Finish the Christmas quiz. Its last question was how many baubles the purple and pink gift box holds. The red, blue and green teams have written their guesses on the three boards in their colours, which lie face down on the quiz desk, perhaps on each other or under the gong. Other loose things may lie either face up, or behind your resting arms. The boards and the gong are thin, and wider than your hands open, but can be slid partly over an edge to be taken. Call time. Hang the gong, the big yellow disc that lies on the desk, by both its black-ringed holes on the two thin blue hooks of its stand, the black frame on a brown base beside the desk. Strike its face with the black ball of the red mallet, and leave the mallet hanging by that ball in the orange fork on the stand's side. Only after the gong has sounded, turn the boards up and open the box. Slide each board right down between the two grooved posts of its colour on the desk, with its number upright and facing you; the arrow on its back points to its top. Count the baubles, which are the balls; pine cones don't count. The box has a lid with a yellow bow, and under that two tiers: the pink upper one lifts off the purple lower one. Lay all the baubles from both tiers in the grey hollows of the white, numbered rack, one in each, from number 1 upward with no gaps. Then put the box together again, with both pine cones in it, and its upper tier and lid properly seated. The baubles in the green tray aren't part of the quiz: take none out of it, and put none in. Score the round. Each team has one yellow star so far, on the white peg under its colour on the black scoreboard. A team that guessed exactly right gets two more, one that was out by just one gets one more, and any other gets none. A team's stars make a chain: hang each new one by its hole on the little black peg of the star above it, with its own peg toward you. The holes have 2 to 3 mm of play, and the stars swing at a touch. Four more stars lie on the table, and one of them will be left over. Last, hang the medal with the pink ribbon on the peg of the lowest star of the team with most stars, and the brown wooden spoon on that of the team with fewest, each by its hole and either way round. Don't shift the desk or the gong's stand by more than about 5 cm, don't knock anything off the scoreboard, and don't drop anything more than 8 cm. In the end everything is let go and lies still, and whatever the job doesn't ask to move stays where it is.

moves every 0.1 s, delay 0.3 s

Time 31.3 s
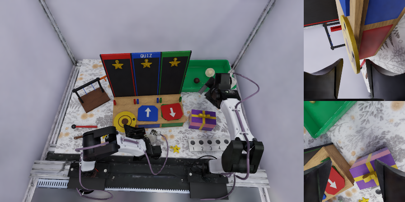C559 R579705379516578560577528443085 L468730345472530591506595471046

hold
L499495500500500501489
L499489501500500501489
L499483502500500501483
L499478503500500501491
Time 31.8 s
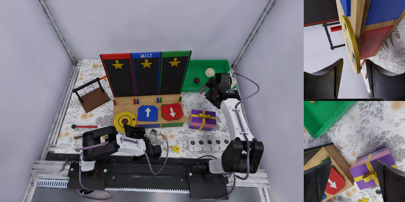C559 R579705379516578560577528443085 L468730346472530591506595471045

L499477504500500501487
L500478504500500502493
L502484503500500502475
L504489502500500502479
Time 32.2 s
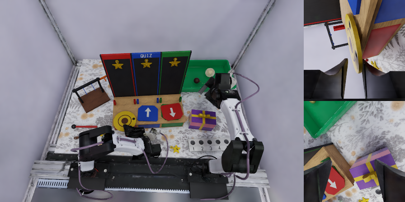C559 R579705379516578560577528443085 L467726346472530591507595471027

L504492502500500501488
L504495501500500501495
L504496501500500500495
L504496501500500500495
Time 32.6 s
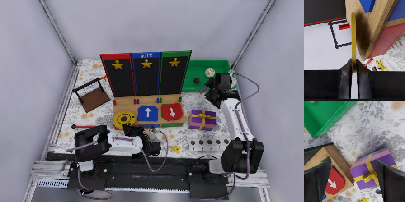C559 R579705379516578560577528443085 L467723347472529591505596471006

L504486501
L502476500
L498465497499500499495
L494457494498501497495
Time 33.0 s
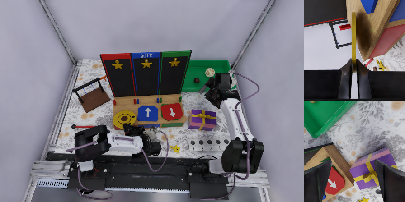C559 R579705379516578560577528443085 L467722347472529591506596471006

L484457484495503490495
L476462475491505485495
L468472472486507479495
L463483472483510477495
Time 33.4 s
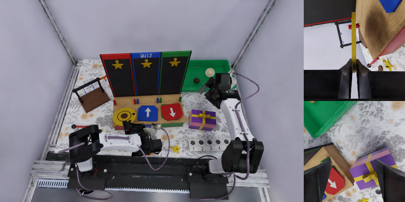C559 R579705379516578560577528443085 L467712347473530592509596472006

L461495479481511477495
L465502485480512477495
L470509495480513477495
L476513502480515476495
